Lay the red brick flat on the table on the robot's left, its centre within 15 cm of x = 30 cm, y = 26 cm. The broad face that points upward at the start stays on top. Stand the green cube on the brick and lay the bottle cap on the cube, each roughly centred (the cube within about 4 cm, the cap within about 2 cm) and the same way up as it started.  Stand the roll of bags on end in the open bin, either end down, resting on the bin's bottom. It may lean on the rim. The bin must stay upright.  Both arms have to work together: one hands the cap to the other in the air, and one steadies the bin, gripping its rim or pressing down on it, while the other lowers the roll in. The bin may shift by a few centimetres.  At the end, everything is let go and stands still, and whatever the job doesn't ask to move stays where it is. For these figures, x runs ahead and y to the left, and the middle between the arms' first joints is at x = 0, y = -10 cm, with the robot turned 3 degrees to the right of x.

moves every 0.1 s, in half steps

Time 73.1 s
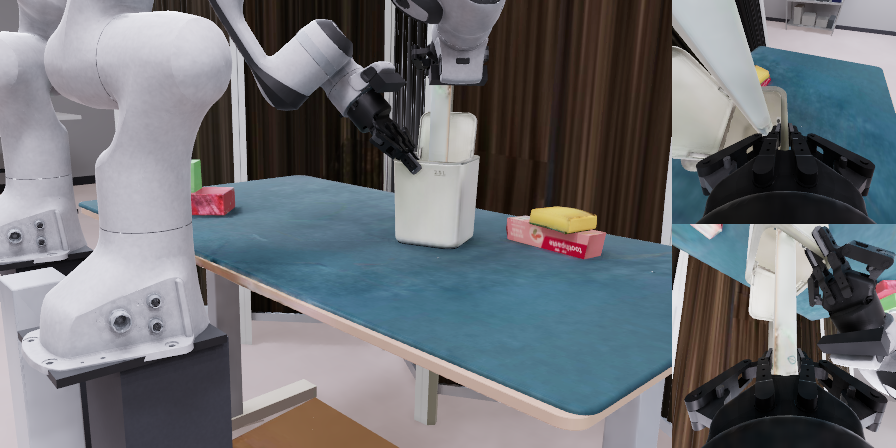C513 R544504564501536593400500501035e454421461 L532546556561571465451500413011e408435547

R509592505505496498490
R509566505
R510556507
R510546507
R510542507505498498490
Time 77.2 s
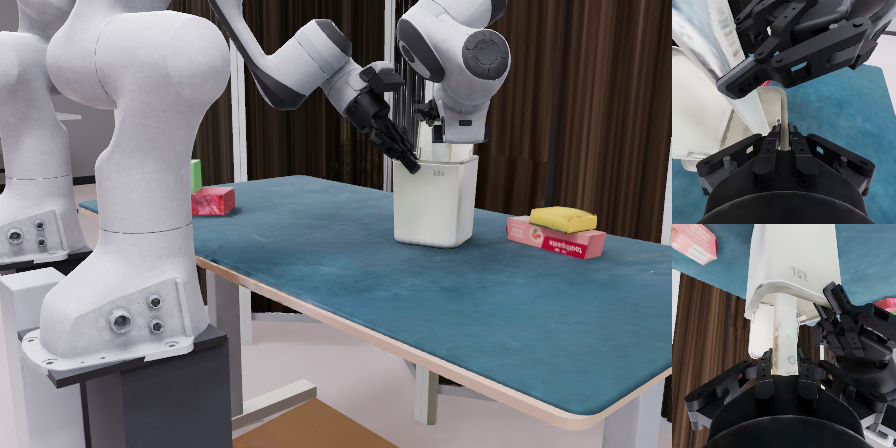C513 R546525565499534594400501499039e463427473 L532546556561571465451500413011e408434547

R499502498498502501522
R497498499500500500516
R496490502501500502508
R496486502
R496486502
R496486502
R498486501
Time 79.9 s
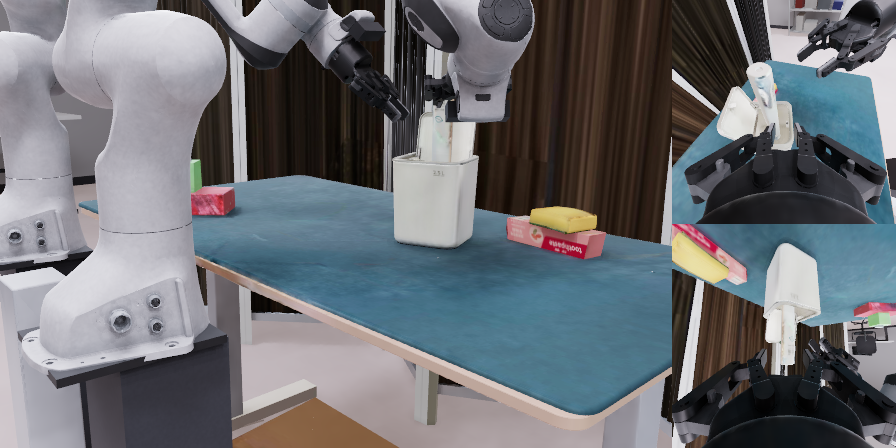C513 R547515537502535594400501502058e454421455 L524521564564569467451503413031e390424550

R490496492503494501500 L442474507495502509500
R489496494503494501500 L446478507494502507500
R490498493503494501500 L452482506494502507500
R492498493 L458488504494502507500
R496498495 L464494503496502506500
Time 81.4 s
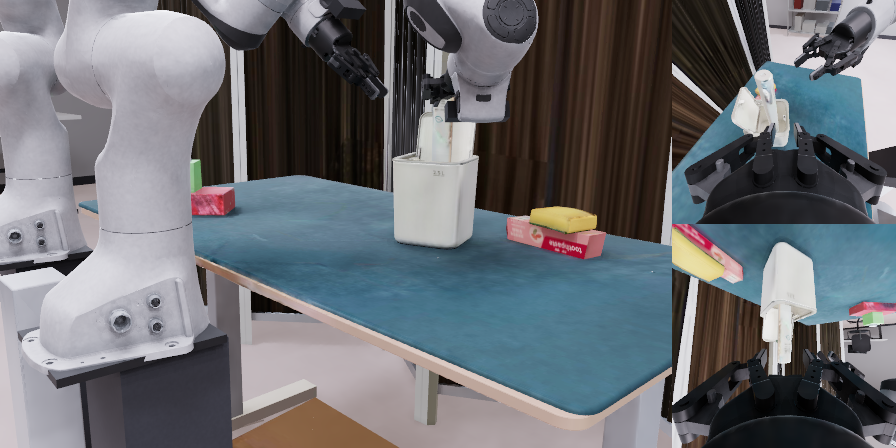C513 R545515536499534594400501499058e454421454 L514512567563570466451502413031e377420552

L488512499496500506500
L490506498
L495502498
hold
hold
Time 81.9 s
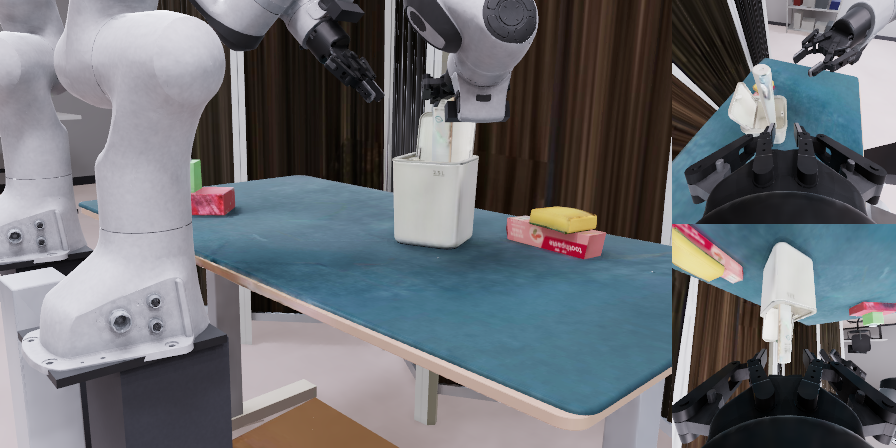C513 R545515536499534594400501499058e454421454 L513513567561571465451499413031e377420553

hold
hold
hold
hold
hold
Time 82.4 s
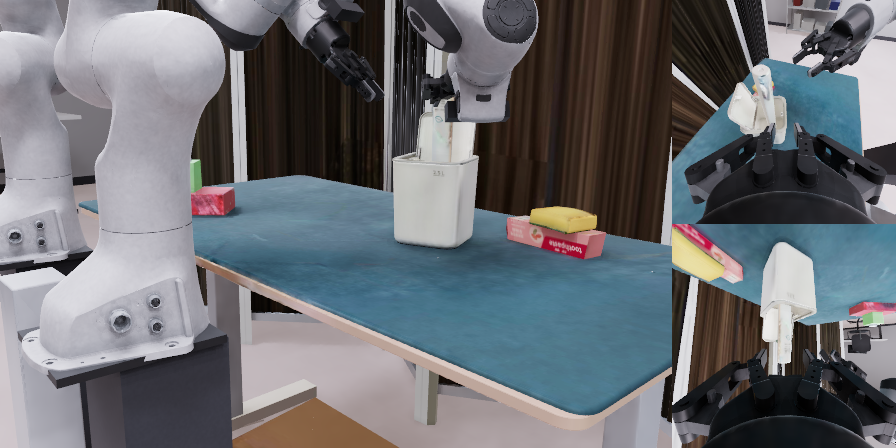C513 R545515536499534594400501499058e454421454 L513513567561571465451499413031e377420552

hold
hold
hold
hold
hold
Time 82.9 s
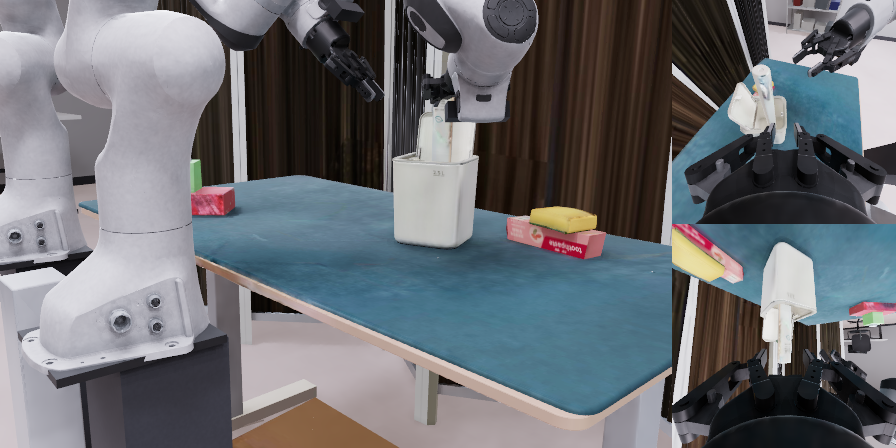C513 R546515536499534594400501499058e454421454 L513513567561571465451499413031e377420552

hold
hold
hold
hold
hold
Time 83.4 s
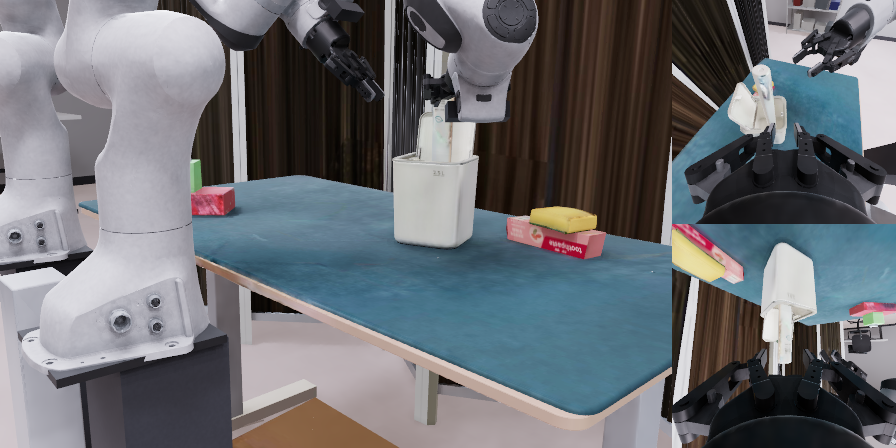C513 R546515536499534594400501499058e454421454 L513513567561571465451499413031e377420552

done
